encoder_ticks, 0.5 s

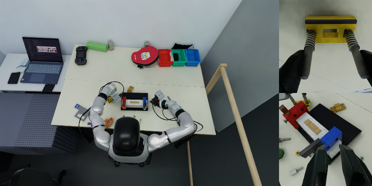R joints -100 -85 123 -9 98 3 28, 318 -133 152, 46 68 -57, 74 -65 -18, 18. L joints -82 35 -88 54 15 -24 -70, 390 176 64, 17 19 -97, -74 68 0, 70. Camera -155 -40 1126, 48 0 -88, 3 -100 2
909,1083,3452,1950,3168,2080,2371,18,1114,2449,1045,2658,2217,1780,1257,70

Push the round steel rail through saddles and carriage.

911,1085,3453,1950,3168,2077,2371,82,1024,2521,1067,2541,2183,1723,1175,29
